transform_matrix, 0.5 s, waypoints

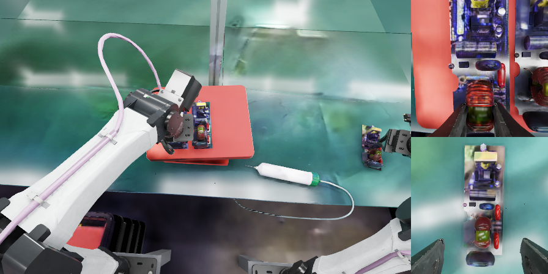R 383 -569 100, 40 -9 -91, -23 -97 0, 63. L 358 99 176, 37 6 -93, 9 -100 -3, 22. Camera 91 0 696, 44 2 -90, 5 -100 0
right matrix: 0.889 -0.230 0.396 0.383 -0.211 -0.973 -0.092 -0.569 0.407 -0.002 -0.914 0.100; gripper: 0.063
left matrix: 0.927 0.088 0.365 0.358 0.069 -0.996 0.064 0.099 0.369 -0.034 -0.929 0.176; gripper: 0.022

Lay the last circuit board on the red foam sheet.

right matrix: 0.888 -0.244 0.391 0.378 -0.226 -0.970 -0.094 -0.574 0.402 -0.005 -0.916 0.059; gripper: 0.064
left matrix: 0.918 0.074 0.390 0.361 0.062 -0.997 0.043 0.099 0.392 -0.016 -0.920 0.159; gripper: 0.007
